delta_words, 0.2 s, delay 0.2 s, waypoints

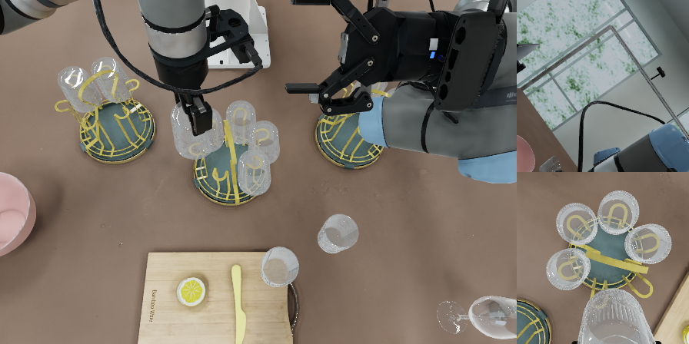R -87 504 329, -2 100 -4, 48 -3 -88, 66. L 50 273 272, -100 1 -5, -3 -82 57, 88. Camera 815, 6 91 41, 100 -7 0

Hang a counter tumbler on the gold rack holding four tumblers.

R left 7 down 10 away 13 tipaway 2 ccw 1 tipleft 4 close 40 L right 0 tipaway 0 close 1
